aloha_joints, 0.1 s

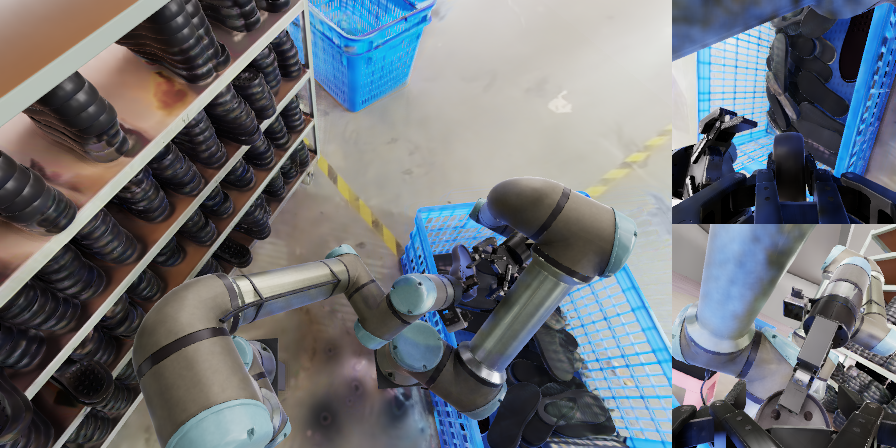R joints -130 -133 -108 65 -107 157, 134 -401 606, -53 84 -5, 76 50 42, 88. L joints -152 -95 -127 -9 85 -77, 127 -365 582, 22 -60 -77, -16 76 -63, 30. Camera -117 -40 1452, 47 -2 -88, -8 -100 -2
[-2.657, -1.662, -2.211, -0.152, 1.483, -1.347, 0.34, -2.261, -2.327, -1.893, 1.134, -1.876, 2.737, 1.00]

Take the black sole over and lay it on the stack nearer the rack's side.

[-2.657, -1.662, -2.211, -0.152, 1.483, -1.347, 0.25, -2.280, -2.321, -1.870, 1.107, -1.856, 2.735, 1.00]
